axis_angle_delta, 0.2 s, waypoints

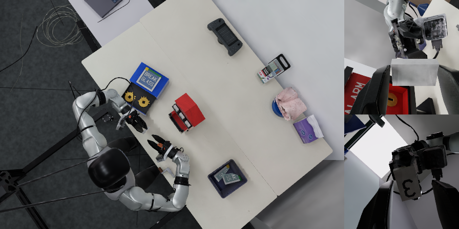R 206 26 166, -32 95 -6, -72 -20 67, 34. L 202 82 182, 11 -99 -9, -48 3 -88, 43. Camera 229 -99 1504, 9 12 -99, 80 -60 0

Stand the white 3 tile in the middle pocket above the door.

right position: -1.1 -0.9 -0.3; rotation: 0.02 1.00 0.08 11.9; gripper: 3.5
left position: -0.4 0.1 0.6; rotation: 0.05 -0.95 -0.30 11.4; gripper: 3.0
